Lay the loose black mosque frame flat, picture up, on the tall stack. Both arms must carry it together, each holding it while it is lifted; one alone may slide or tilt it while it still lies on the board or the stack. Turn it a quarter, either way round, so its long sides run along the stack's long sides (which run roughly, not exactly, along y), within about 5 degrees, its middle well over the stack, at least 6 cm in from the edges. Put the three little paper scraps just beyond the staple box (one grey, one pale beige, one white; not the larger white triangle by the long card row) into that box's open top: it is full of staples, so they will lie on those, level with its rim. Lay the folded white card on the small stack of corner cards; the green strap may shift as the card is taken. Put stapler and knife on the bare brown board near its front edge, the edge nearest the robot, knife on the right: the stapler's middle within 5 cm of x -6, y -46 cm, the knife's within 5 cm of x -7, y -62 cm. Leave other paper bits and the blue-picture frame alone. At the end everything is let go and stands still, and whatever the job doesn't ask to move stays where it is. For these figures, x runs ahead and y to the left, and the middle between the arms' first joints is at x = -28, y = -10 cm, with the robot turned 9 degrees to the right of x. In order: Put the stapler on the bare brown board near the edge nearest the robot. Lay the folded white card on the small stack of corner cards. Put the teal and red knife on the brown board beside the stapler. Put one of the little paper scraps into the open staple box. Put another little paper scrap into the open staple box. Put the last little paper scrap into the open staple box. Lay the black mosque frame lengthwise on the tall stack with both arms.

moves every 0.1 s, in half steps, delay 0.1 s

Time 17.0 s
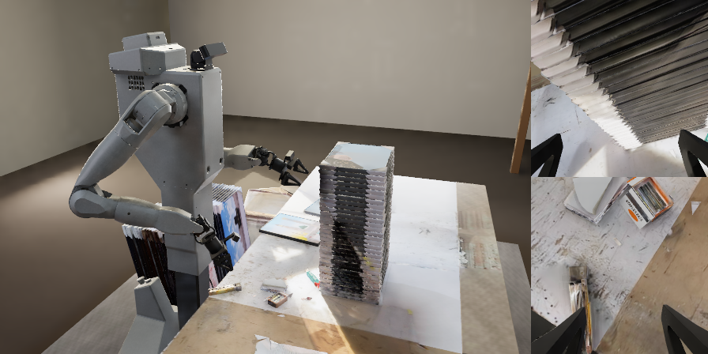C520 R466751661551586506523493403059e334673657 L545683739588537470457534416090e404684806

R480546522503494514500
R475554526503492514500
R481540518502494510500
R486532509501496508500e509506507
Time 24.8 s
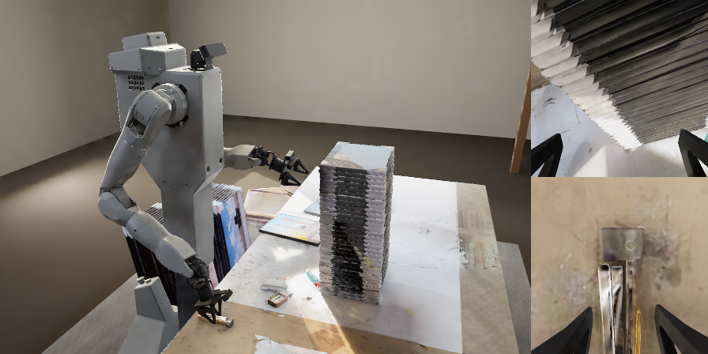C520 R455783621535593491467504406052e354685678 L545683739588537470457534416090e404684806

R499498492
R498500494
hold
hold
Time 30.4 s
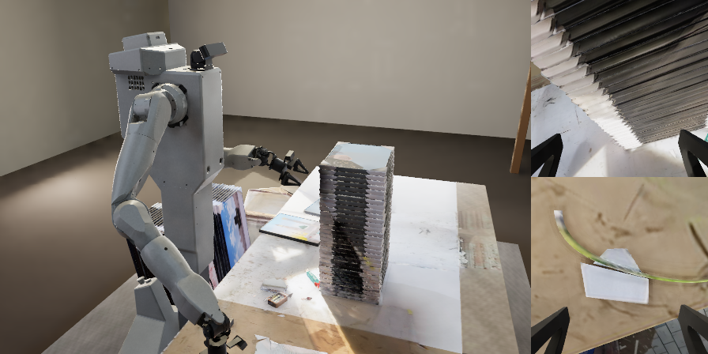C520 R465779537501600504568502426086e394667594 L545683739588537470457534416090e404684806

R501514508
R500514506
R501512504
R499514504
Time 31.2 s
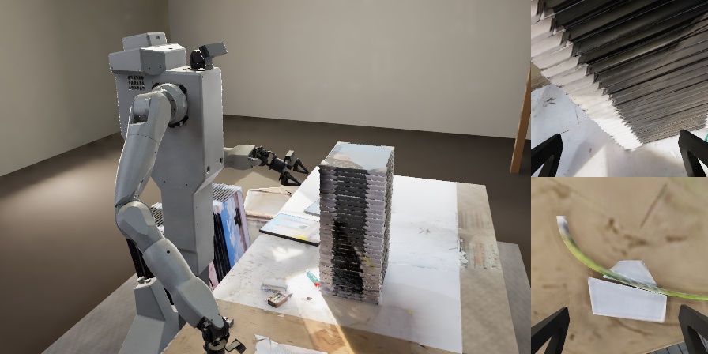C520 R464784539501600504568503426086e396669596 L545683739588537470457534416090e404684806

R504510499
R504510501
R504512501
R504512501
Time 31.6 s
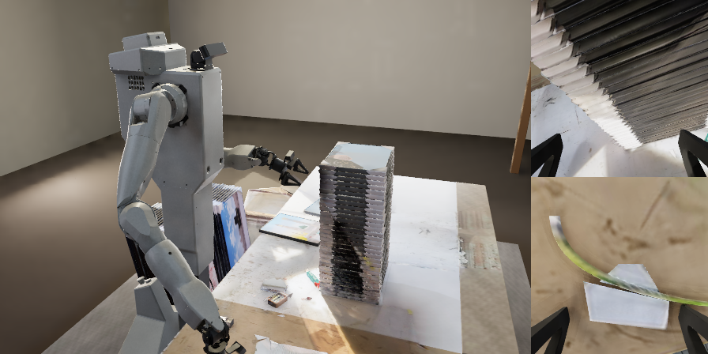C520 R464786539501600504568503426086e398669597 L545683739588537470457534416090e404684806

R504510499
R500500500
R500500500500500500500
R495500498
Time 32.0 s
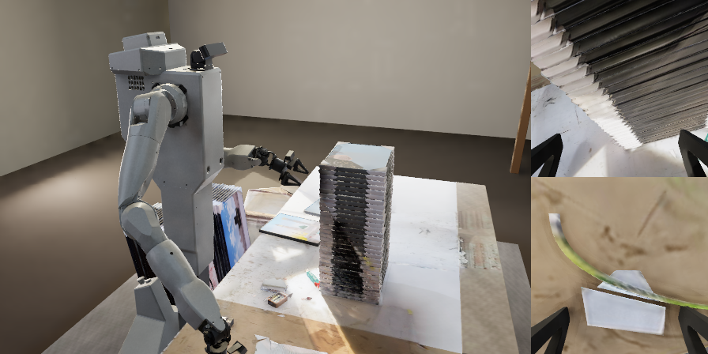C520 R465786539501600505568503427086e399670597 L545683739588537470457534416090e404684806

R499498496
R499498496500502500495
R499498498500502500495
R499498498500500500492
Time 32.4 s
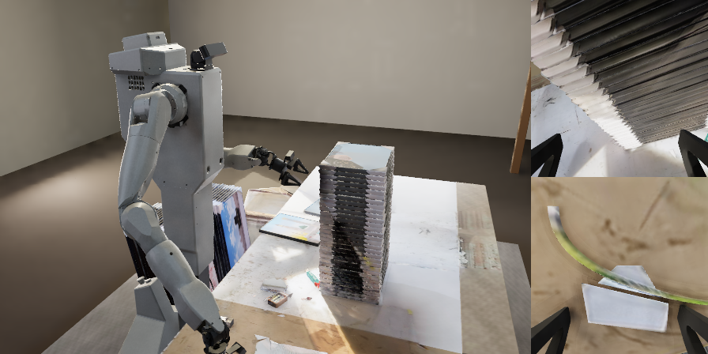C520 R464786539501600505568503427083e399670597 L545683739588537470457534416090e404684806

R499500498500500500492
R500500500500500500492
R500500500500500500492
R500500500500500500492
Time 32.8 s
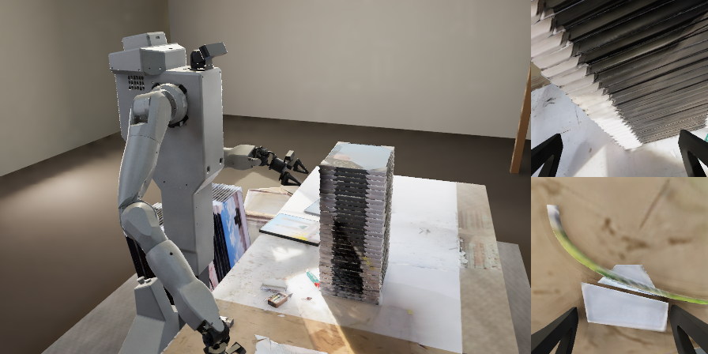C520 R464786539501600505568503427070e399670597 L545683739588537470457534416090e404684806

R500500500500500500492
R500500500500500500492
R500500500500500500492
R500500500500500500492
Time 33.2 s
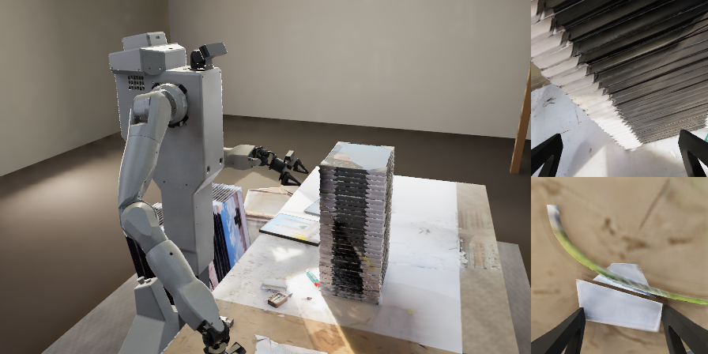C520 R464786539501600505568503427060e399670597 L545683739588537470457534416090e404684806

R500500500500500500495
R500500500500500500495
R500500500500500500506
hold
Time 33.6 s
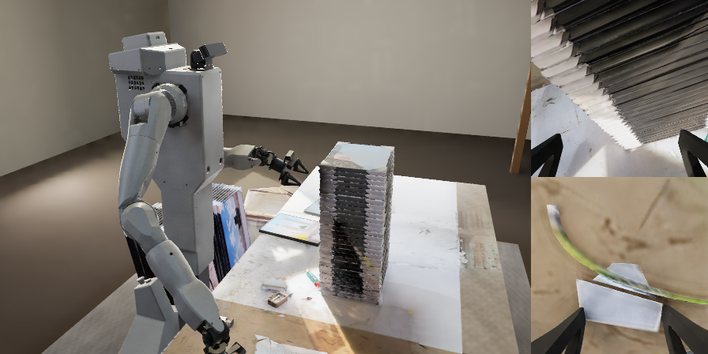C520 R464786539501600505568503427060e399670597 L545683739588537470457534416090e404684806

hold
hold
R486498486
R471496472
R462486467500498500500
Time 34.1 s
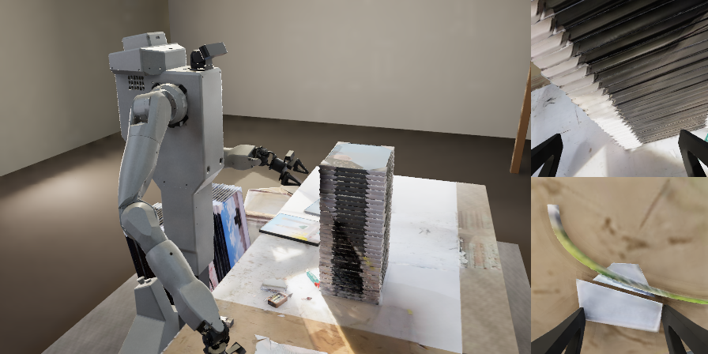C520 R464786538501600505568503427060e398669597 L545683739588537470457534416090e404684806

R457474462498496501500
R474444492499488503500
R491448510501488502500
R506428528499482498500
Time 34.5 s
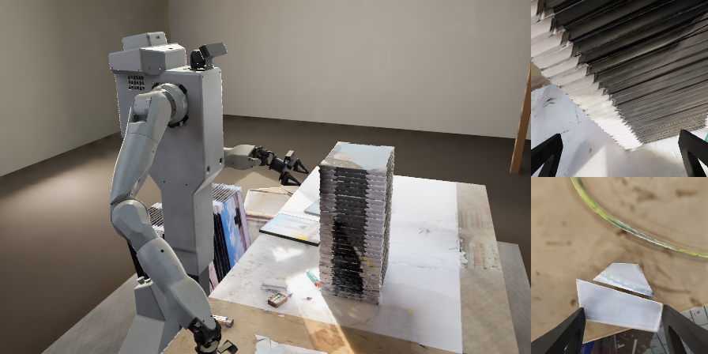C520 R458780535500600505572504430060e391665593 L545683739588537470457534416090e404684806

R509440543498480501500
R514450561500478500500
R513466559498482501500
R507482544500488500500
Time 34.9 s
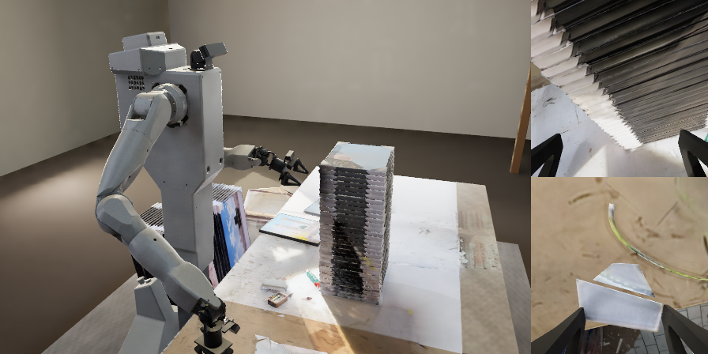C520 R462768544500600505580503440060e381660589 L545683739588537470457534416090e404684806

R511494547501488502500
R516500556501486502500
R524500572500484500500
R521500552500490500500
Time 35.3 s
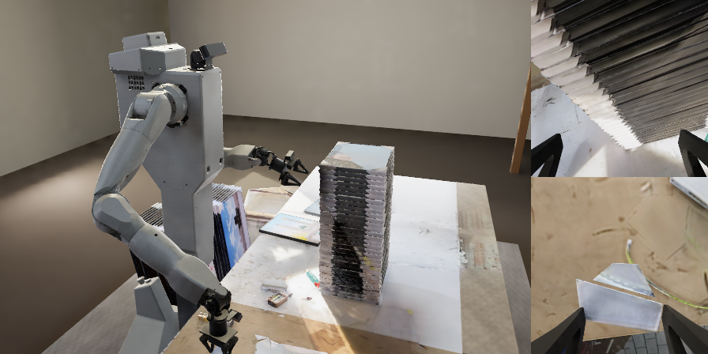C520 R465766554499600505585503448060e379659589 L545683739588537470457534416090e404684806

R517502553500490500500
R522502560500488500500
R529500575500484500500
R522504556500488500500
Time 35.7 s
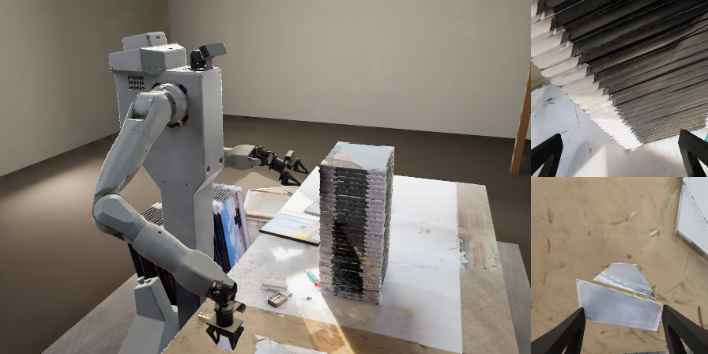C520 R469766565498600504589503455060e378660590 L545683739588537470457534416090e404684806

R524502555502490499500
R527500558499488498500
R533498567499484498500
R526500554502488499500
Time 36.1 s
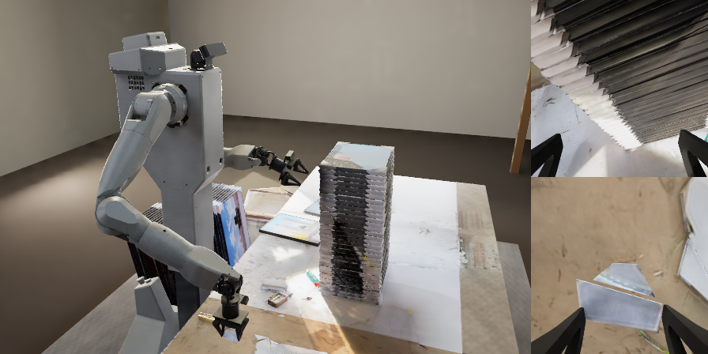C520 R473767576498600504593504463060e379663592 L545683739588537470457534416090e404684806

R525500557502490499500
R528500560499488498500
R532498571499484498500
R527500556502490499500
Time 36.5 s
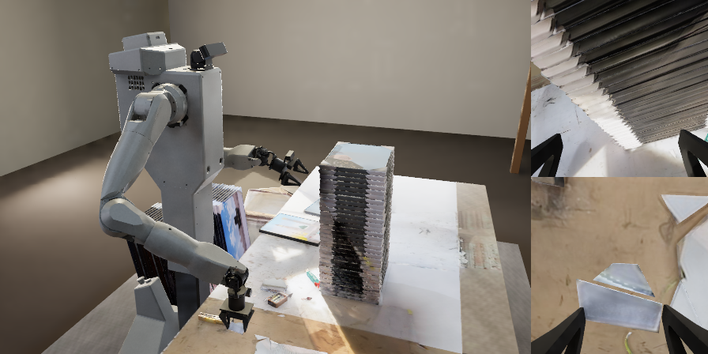C520 R477767587497600504596504472060e382665594 L545683739588537470457534416090e404684806

R525500557502490499500
R527500558500488500500
R531498569499484498500
R529498556501490497500
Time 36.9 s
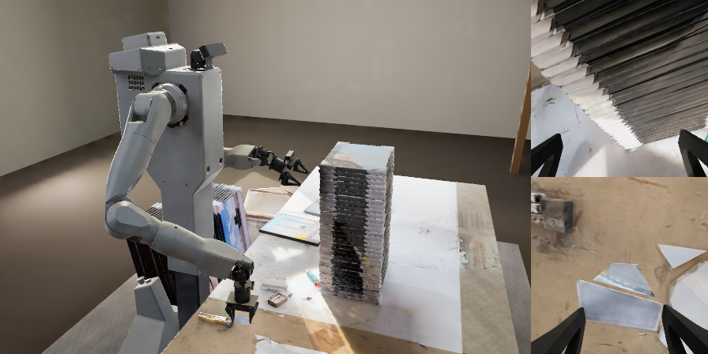C520 R482768599496600504598504480060e385668597 L545683739588537470457534416090e404684806

R525500557502490499500
R525502559500488500500
R533498569499484498500
R530496559501488497500
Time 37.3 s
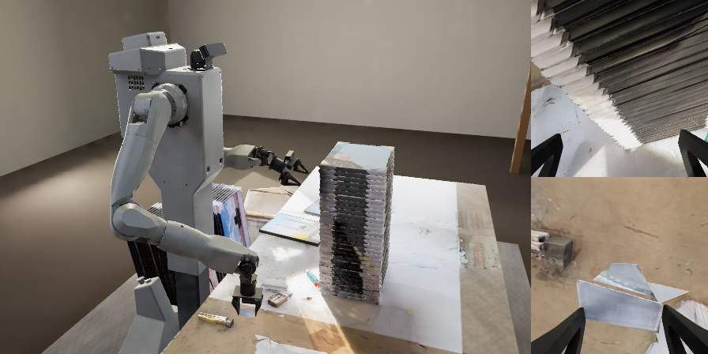C520 R486768610496600503599504489060e388671599 L545683739588537470457534416090e404684806

R527498558501488497500
R528500560500488500500
R533498569500486500500
R529498557503490497500
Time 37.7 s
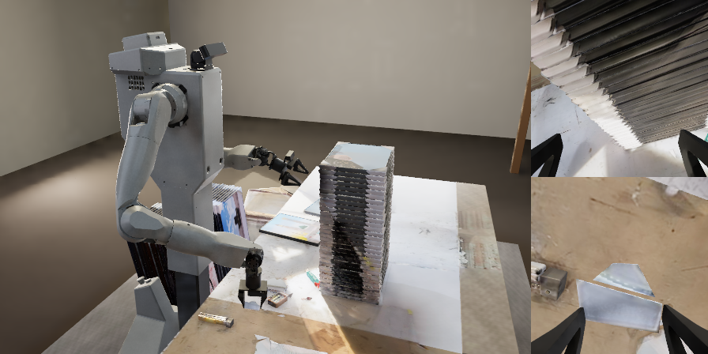C520 R490768621495600503600505497060e393674603 L545683739588537470457534416090e404684806

R527498558503488497500
R525500559500486500500
R531500569500484500500
R530496559501488497500
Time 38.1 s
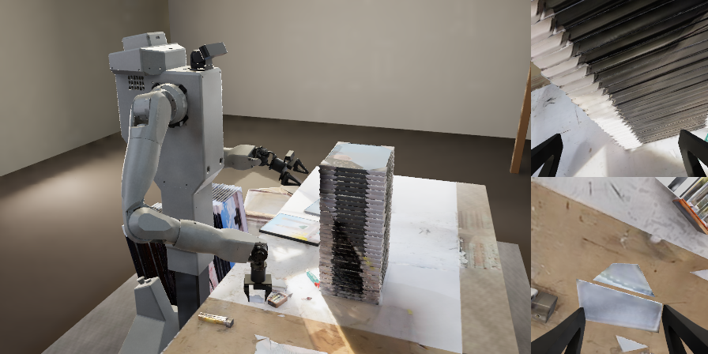C520 R494769632495600503600505506060e397677607 L545683739588537470457534416090e404684806

R529496557501488497500
R527500558500486500500
R531500568500484500500
R528498560501490497500
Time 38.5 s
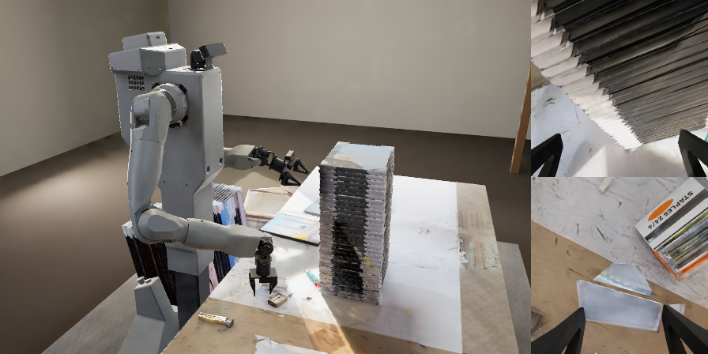C520 R499769643495600502599505515060e403680612 L545683739588537470457534416090e404684806

R527496558501490497500
R526500561500486500500
R531500569502484499500
R530496559504488499500
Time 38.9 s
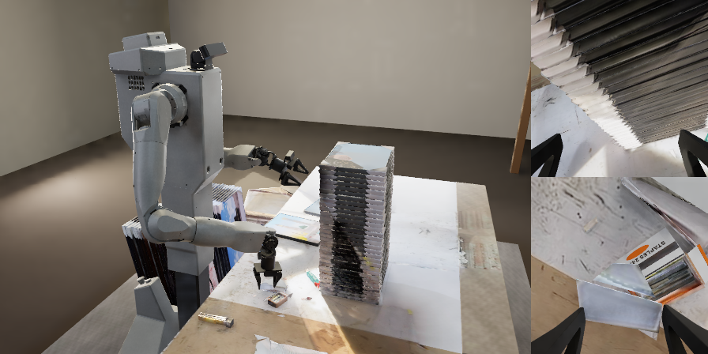C520 R504769655495600502597504523060e409683617 L545683739588537470457534416090e404684806

R527498556502488499500
R527502558499486498500
R528506564499486498500
R525502559502490499500
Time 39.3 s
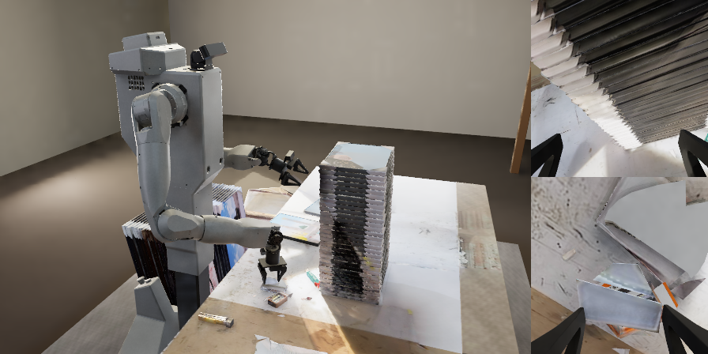C520 R508770666495600502595504532060e415684623 L545683739588537470457534416090e404684806

R519512542502492499500
R514524522
R509530512498496501500
R505524515
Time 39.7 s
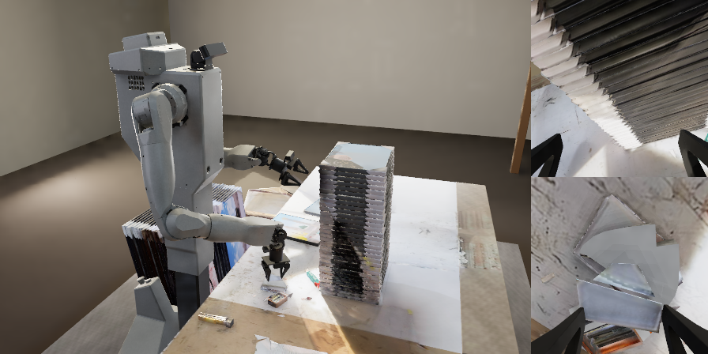C520 R511773673495600502593504536060e420686628 L545683739588537470457534416090e404684806

R507516519
R510512516501496497500
R509512512
R505512509
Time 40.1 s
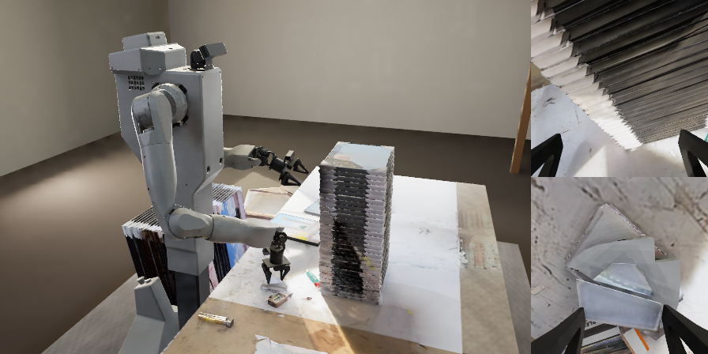C520 R512776675495600502592504538060e422687631 L545683739588537470457534416090e404684806

R505512509
R506512511500496500500
R505506509500496500516
R505500507502498499516
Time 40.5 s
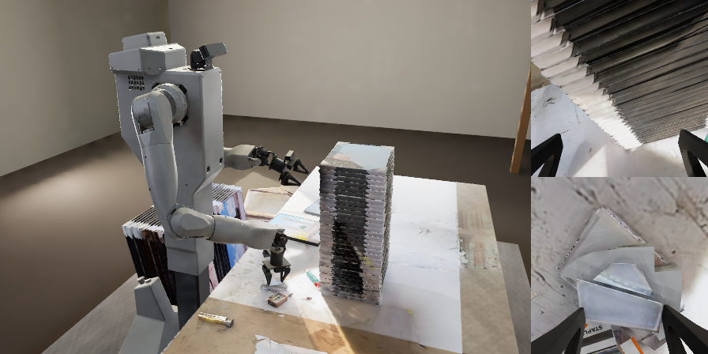C520 R512779676494600502592505539062e423687632 L545683739588537470457534416090e404684806

R503500501501500497511
hold
hold
hold
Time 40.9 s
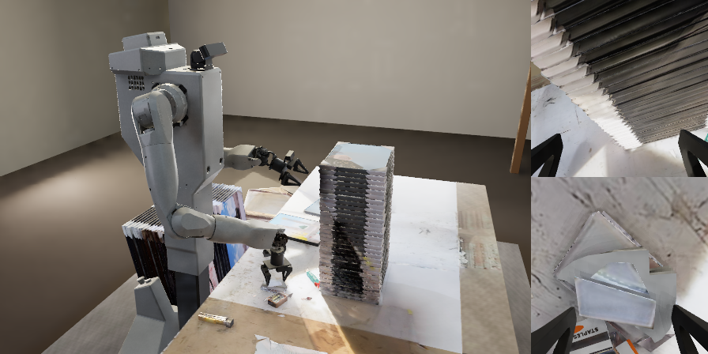C520 R513779677495600502592504540075e423687633 L545683739588537470457534416090e404684806

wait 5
R516466509497500499495
R530434519494500496495
R551446535490502491492
R569476543487502488492
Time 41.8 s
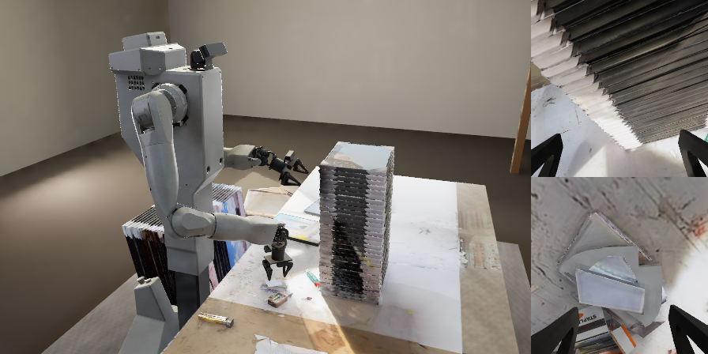C520 R516772679497600499592503539069e425687633 L545683739588537470457534416090e404684806

R558496549488500491492
R556500556490500491492
R558506549488500490492
R554508544488502491492
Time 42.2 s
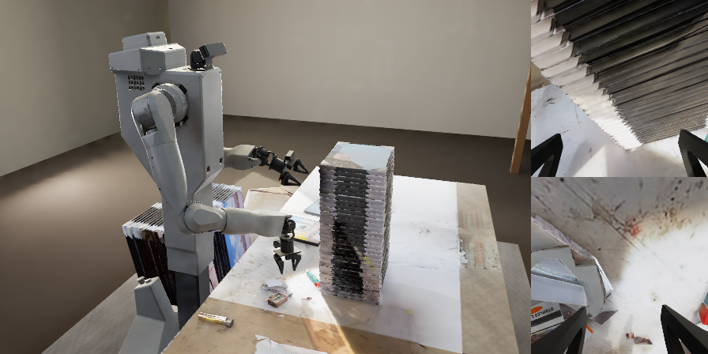C520 R527772687504599490592500539056e434686642 L545683739588537470457534416090e404684806

R560502549488502491492
R562502548488502490494
R557502547488500491500
R536498534494500494500
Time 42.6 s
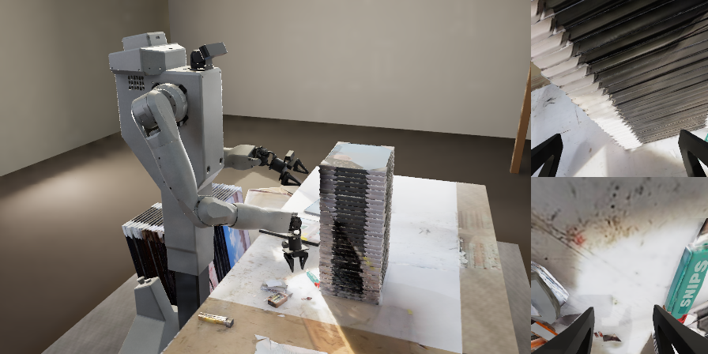C520 R538773694510598481593498538046e443685653 L545683739588537470457534416090e404684806

R528500526494500496500
R528504518494502496500
R525506516494502496500
R523498522496500495500
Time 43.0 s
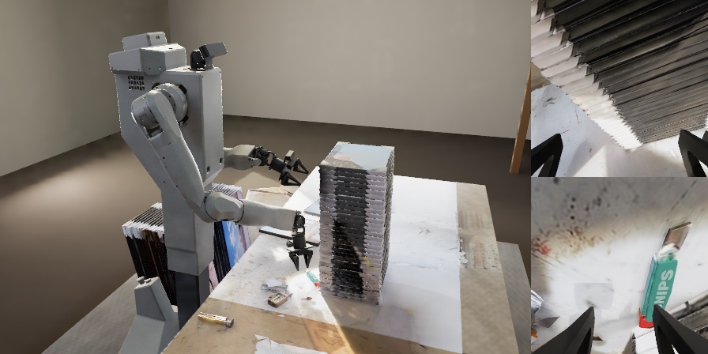C520 R544774698513596476593496537046e448683660 L545683739588537470457534416090e404684806

R520496520
R516498515497500497500
R514500510
R513502512497500499500
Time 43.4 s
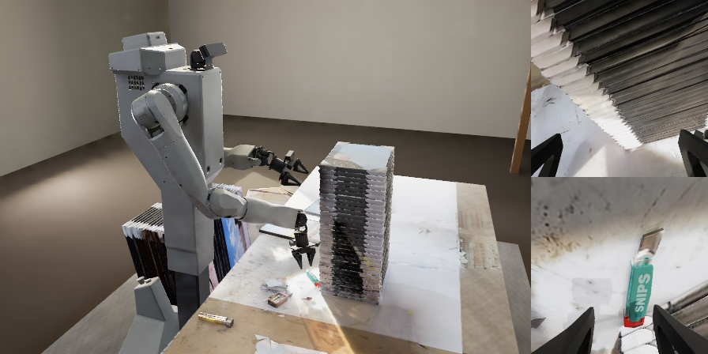C520 R547774701516595474592495538046e451681665 L545683739588537470457534416090e404684806

R514500514497500499500e522486513
R513498512e520488510
R510494505
R508496499
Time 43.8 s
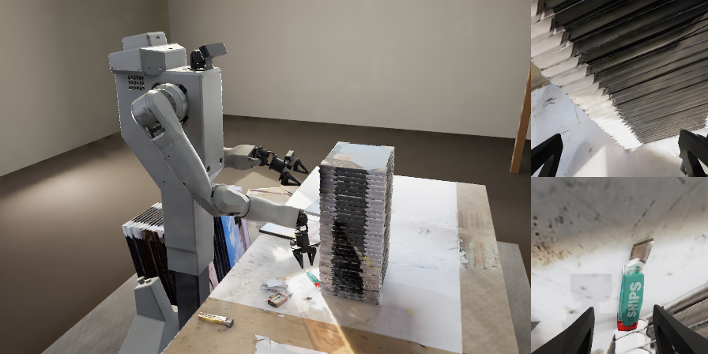C520 R549775703516595473592495538046e454680667 L545683739588537470457534416090e404684806

hold
hold
hold
hold
